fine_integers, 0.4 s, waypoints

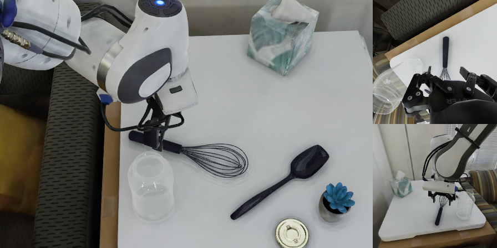R 605 179 82, -2 -2 -100, 86 51 -3, 88. Camera 272 -341 1002, 34 46 -82, 81 -59 0
60452,17932,8230,-15509,-27234,507,8780

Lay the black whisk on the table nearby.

60867,18231,7941,-15377,-27345,488,8780
